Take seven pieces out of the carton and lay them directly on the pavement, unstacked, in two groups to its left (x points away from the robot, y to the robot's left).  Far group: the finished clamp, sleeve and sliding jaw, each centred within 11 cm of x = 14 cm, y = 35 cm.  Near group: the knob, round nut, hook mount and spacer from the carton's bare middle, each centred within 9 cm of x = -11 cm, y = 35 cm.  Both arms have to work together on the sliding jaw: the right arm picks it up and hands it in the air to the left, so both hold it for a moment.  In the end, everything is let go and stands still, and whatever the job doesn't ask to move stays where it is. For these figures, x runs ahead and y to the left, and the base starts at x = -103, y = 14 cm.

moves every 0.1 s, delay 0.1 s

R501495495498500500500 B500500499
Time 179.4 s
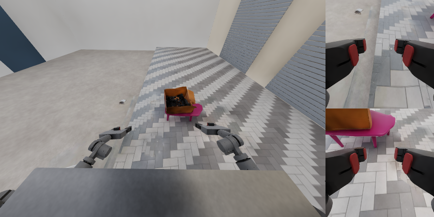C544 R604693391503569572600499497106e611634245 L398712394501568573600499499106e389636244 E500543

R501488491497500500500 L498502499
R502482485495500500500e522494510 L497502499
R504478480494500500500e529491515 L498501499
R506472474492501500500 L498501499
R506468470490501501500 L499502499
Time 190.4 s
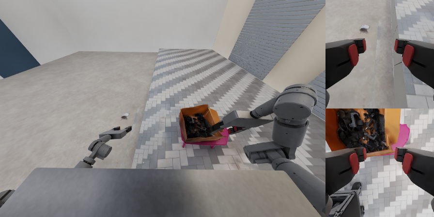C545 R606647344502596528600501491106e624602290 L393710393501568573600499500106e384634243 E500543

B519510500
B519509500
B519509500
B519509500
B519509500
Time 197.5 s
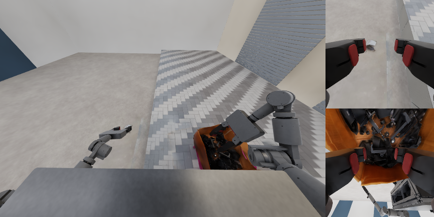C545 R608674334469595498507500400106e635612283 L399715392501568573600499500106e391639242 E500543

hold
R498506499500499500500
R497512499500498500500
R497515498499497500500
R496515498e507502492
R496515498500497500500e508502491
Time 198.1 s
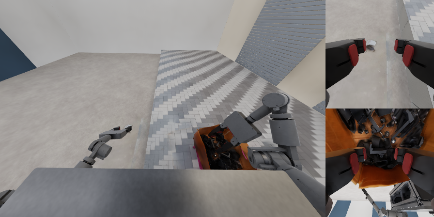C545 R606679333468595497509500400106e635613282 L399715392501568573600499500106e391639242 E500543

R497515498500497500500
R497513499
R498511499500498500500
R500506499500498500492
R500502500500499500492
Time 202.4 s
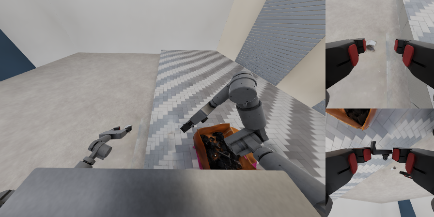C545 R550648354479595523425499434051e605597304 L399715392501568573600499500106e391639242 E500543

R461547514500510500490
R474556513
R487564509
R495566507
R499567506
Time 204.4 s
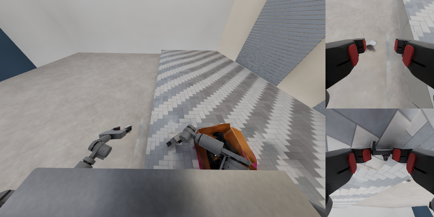C544 R532741367484595527414500448044e589620283 L399715392501568573600499500106e391639242 E500543

R500500499500500500492
R500500500500500499492
hold
hold
hold
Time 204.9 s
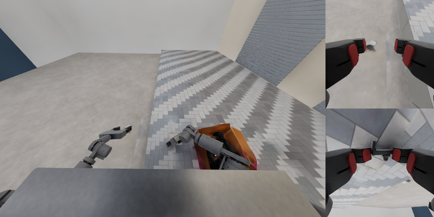C544 R532741367484595527415500448044e589620283 L399715392501568573600499500106e391639242 E500543

hold
R500499500500500500540
R500499500500500500540
R501497500500500500540
R500495500500500500530
R500493500500500500521
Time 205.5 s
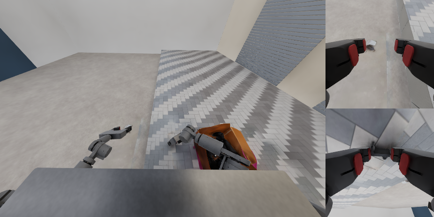C544 R531740366484595526415500448095e589620283 L399715392501568573600499500106e391639242 E500543

R500492500e509497505
R500488500e511496506
R501485500
R501477500500499500500
R501471499
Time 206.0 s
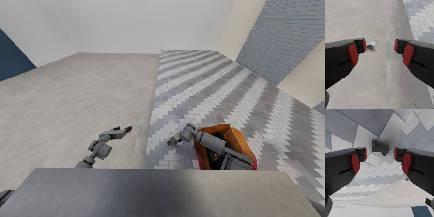C544 R531734366484595526415501447106e593619285 L399715392501568573600499500106e391639242 E500543

R501462498500497500500
R502455496500496500500
R502446496500495500500
R502441495500494500500
R502438495500494500500
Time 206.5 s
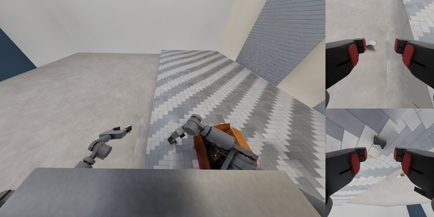C545 R531710365482595525418500442106e599615289 L399715392501568573600499500106e391639242 E500543

R502437495500494500500
R501436495500494500500
R501436495500494500500e492480516
R503436494500494500500e490479516
R504436493500494500500
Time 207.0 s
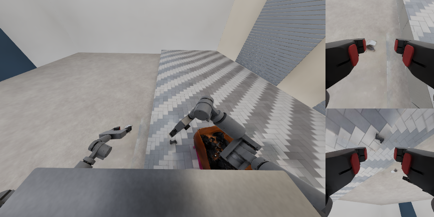C545 R533677362480595523425500434106e601606298 L399715392501568573600499500106e391639242 E500543

R514442491500494500500
R522447489500494500500
R533460488502480497500e514486508
R539470488504465496500e522489505
R545482486504460495500
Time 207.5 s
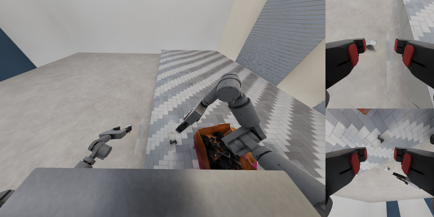C545 R543651357476595519444503417106e605595305 L399715392501568573600499500106e391639242 E500543

R548489487504460495500
R549495486504460495500
R550498487504461495500
R550499487503461495500e527493495
R549499487503460495500e524492495
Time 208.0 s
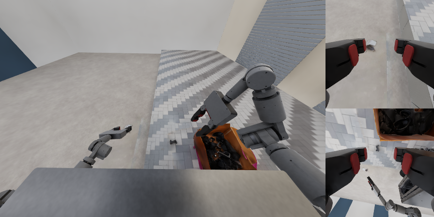C545 R568647349475597508516512402106e622590304 L399715392501568573600499500106e391639242 E500543

R548500486504460496500
R549501486504460496500
R548507484504461495500
R546511482504461495500
R542519479504460495500
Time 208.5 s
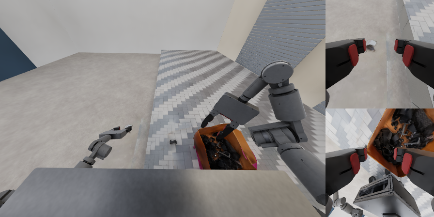C545 R593648342481598498579514440106e634588299 L399715392501568573600499500106e391639242 E500543

R538526478504460495500
R531533477504460495500
R527536476504460495500
R523536477503463495500
R520533479503467495500
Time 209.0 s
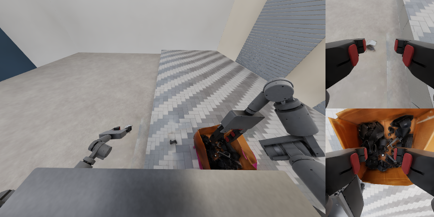C545 R610664330493600496599508511106e646595288 L399715392501568573600499500106e391639242 E500543

R516527483503473496500
R514523486502478497500e519503477
R510516491501484498500e517497483
R507510493501489499500
R503505497501495500500
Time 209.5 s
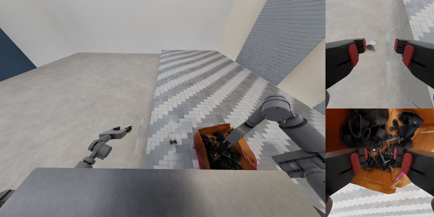C545 R618675323500600499587500550106e654598277 L399715392501568573600499500106e391639242 E500543

R501502499
hold
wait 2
R500501500500499500492
R500503500500499500492
R500506499500498500484
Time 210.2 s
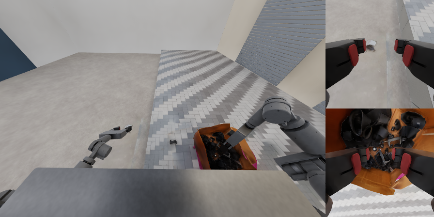C545 R617677322499600499585501553091e655598275 L399715392501568573600499500106e391639242 E500543

R500508499500497500484
R500512499499497500484e511486496
R500515499500496500484
R501516500500496500496
R501517500500497500484e514471498
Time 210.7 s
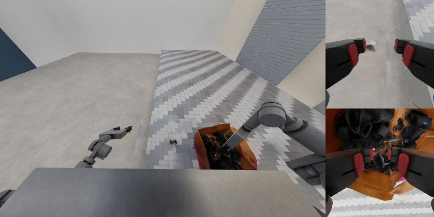C545 R618682322500600499582500557063e660593273 L399715392501568573600499500106e391639242 E500543

R501517500500499500516e507485498
R500519500500499500494 Le501498500
R501516500500500500515 Le501495500
R501513501
R500511500
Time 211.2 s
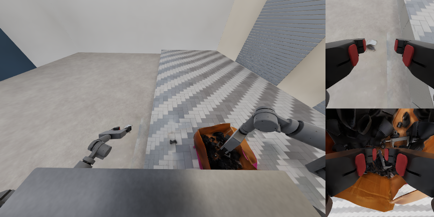C545 R618688316500600499581501559029e664580267 L399713388501569573600499500106e390637238 E500543

R500509499500500500519
R500505500
R500503501500500500510
R500502499500500500484
R500502499500500500492
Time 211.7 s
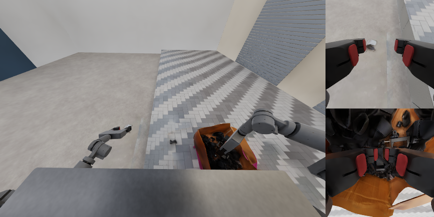C545 R618692317500600500581500559028e665580266 L399713388501569573600499500106e390637238 E500543

R500502500500500500488
R500501501500500500486
R500501500500500500496
R500501500
R500499500
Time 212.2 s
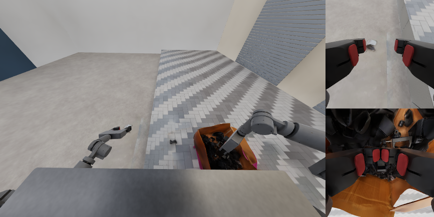C545 R618693316500600500580500560003e665580267 L399713388501569573600499500106e390637238 E500543

R500497500
R500492500
R500489500
R500485501
R500482500e497505501
R501480500e496508501
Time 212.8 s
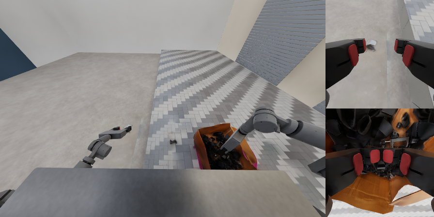C545 R618688317500600500581500559002e665579267 L399713388501569573600499500106e390637238 E500543

R500481499
R500489500
R500497500e497503501
Re497504500
hold
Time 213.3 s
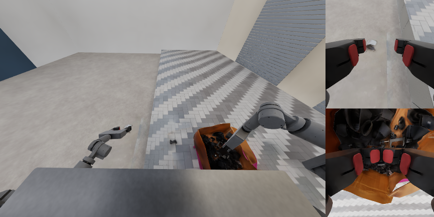C545 R618682316500600499581501559002e664580267 L399713388501569573600499500106e390637238 E500543

hold
hold
R500496500500502500540
R500493500500504500540
R500494499500503500540
R500494500500501500540e494514502
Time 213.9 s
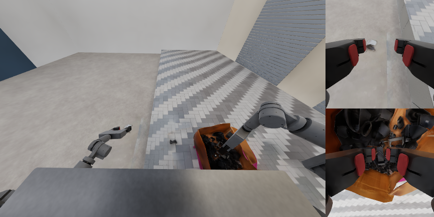C545 R618680317500600500582500557038e664581267 L399713388501569573600499500106e390637238 E500543

R500495500500500500540e493517502
R500498499499500500534
R500499499500500500537
R500500500500500500512
hold
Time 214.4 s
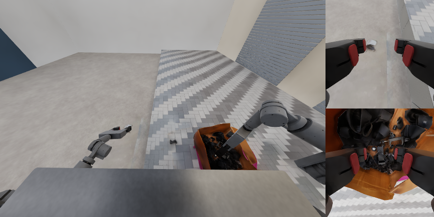C545 R618679316500600499583501556106e662584268 L399713388501569573600499500106e390637238 E500543

hold
hold
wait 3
R500499499500510500460
R501499499500521500460
R502498497500535500509
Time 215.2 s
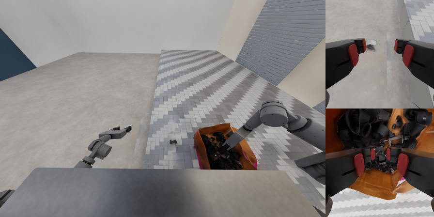C545 R618679316499600499588501547059e662585267 L399713388501569573600499500106e390637238 E500543

R503498496500545500500e497516494
R505498495500550501500e497520491
R505499493500550501514
R506499492500550501500
R506498492501550501500
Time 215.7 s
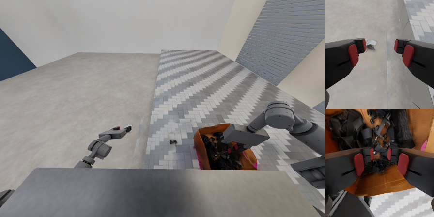C545 R620678314498600500594502465058e662591264 L399713388501569573600499500106e390637238 E500543

R507499491501551500512
R508500491501551500500e499513488
R508501492501550500512e497516489
R506501491501550501500
R505501492501550501500
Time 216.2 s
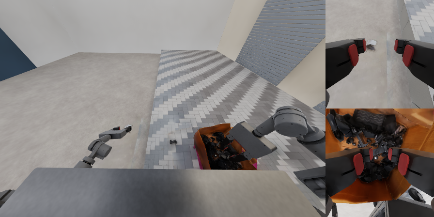C545 R624678309499600503526503403056e663595258 L399713388501569573600499500106e390637238 E500543

R506502493501550500516
R505502494501549499500e490517500
R503502495501548500507e486519503
R502501497501537500508
R502501498500526500500
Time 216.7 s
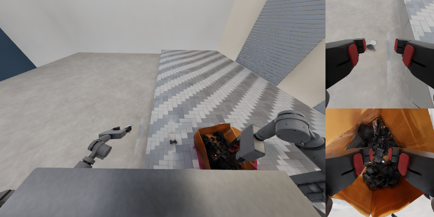C545 R626679306503600504441505419057e660601256 L399713388501569573600499500106e390637238 E500543

R500500499500513500512
R500500500500503500500
hold
R500499500500500500517
hold
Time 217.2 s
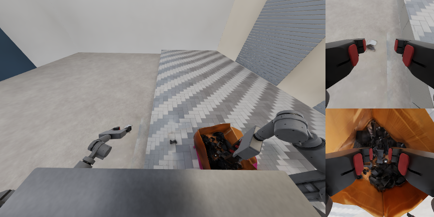C545 R626679306504600504429505430060e658603256 L399713388501569573600499500106e390637238 E500543

R500500500500500500508
hold
hold
R500500500500500500512
hold
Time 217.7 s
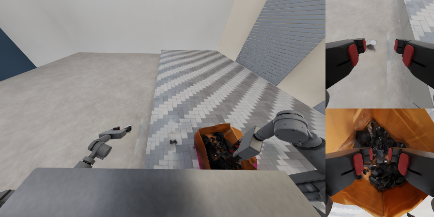C545 R626679306504600504429505430065e658603256 L399713388501569573600499500106e390637238 E500543

hold
R500499500500500500514
hold
R500500500500500500509
hold
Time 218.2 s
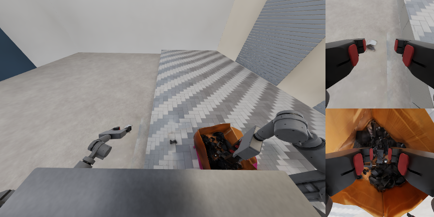C545 R626679306504600504429505430066e658603256 L399713388501569573600499500106e390637238 E500543

hold
R500499500500500500514
hold
hold
R500500500500500500514
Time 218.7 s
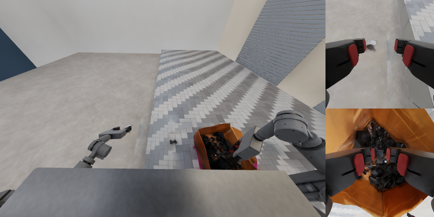C545 R626679306504600504429505430061e658603256 L399713388501569573600499500106e390637238 E500543

hold
R500500500500500500508
hold
hold
R500499500500500500514
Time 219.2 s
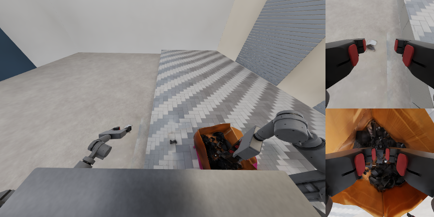C545 R626679306504600504429505430057e658603256 L399713388501569573600499500106e390637238 E500543

hold
hold
R500500500500500500513
hold
R500500500500500500512
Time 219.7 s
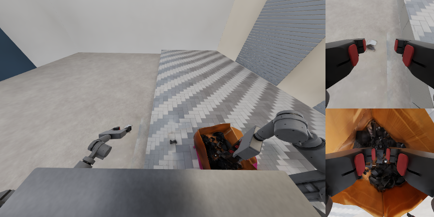C545 R626679306504600504429505430058e658603256 L399713388501569573600499500106e390637238 E500543

hold
hold
R500499500500500500516
hold
R500500500500500500508
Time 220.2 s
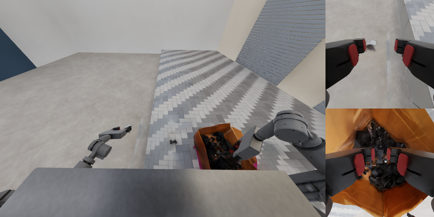C545 R626679306504600504429505430060e658603256 L399713388501569573600499500106e390637238 E500543

hold
hold
R500499500500500500514
hold
hold
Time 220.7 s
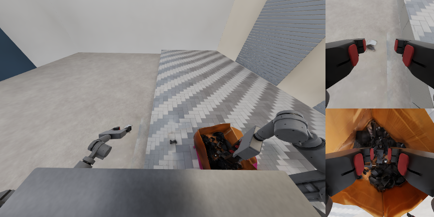C545 R626679306504600504429505430058e658603256 L399713388501569573600499500106e390637238 E500543

R500500500500500500513
hold
R500500500500500500512
hold
hold
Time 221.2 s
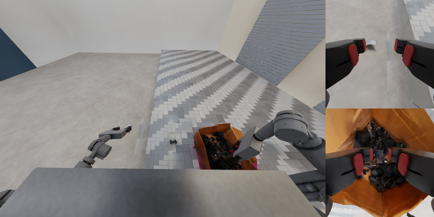C545 R626679306504600504429505430066e658603256 L399713388501569573600499500106e390637238 E500543

R500499500500500500517
hold
R500500500500500500508
hold
hold
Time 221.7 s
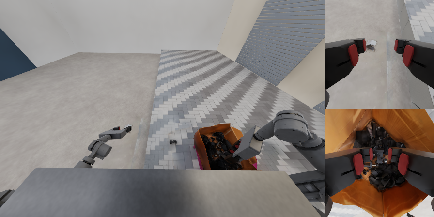C545 R626679306504600504429505430056e658603256 L399713388501569573600499500106e390637238 E500543

R500499500500500500512
hold
hold
R500500500500500500514
hold
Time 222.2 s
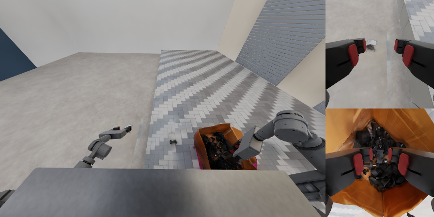C545 R626679306504600504429505430061e658603256 L399713388501569573600499500106e390637238 E500543

R500500500500500500508
R500500500500500500505
hold
R500500500500500500512
hold
